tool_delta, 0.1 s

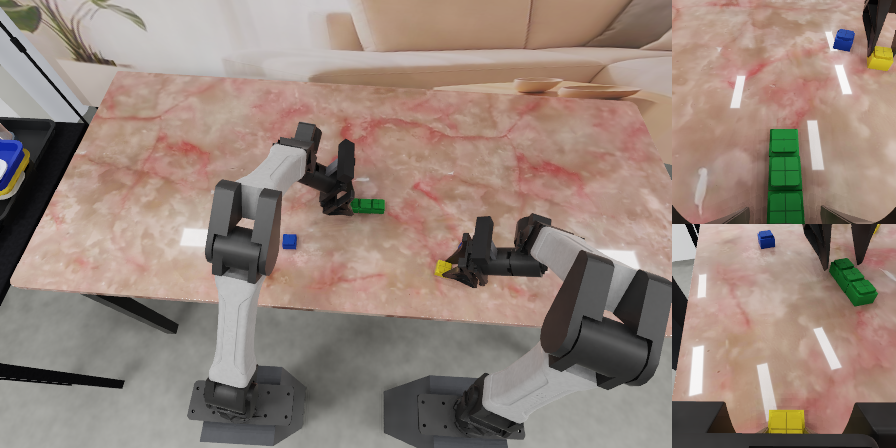R 266 768 284, -78 58 24, 30 0 95, 29. L 40 763 459, 81 58 -3, -4 1 -100, 62. Camera 787, 1 89 46, 100 -1 0

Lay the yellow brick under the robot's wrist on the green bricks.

R538508484494499488494 L531494462509501505499
